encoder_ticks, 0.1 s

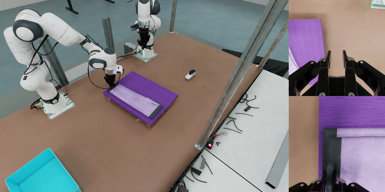R joints 45 4 14 -142 7 140 -43, 208 -129 105, -15 -1 -99, 98 11 -15, 12. L joints -31 -38 -18 -148 -12 111 134, 219 243 313, 0 0 -100, -7 100 0, 30. Camera 1064 -630 1018, -47 49 -73, 72 69 0
2561,2092,2207,429,2129,3645,1554,12,1696,1614,1848,364,1912,3315,3575,30

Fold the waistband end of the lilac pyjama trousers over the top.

2562,2088,2208,427,2126,3640,1564,0,1696,1616,1847,364,1913,3315,3575,30
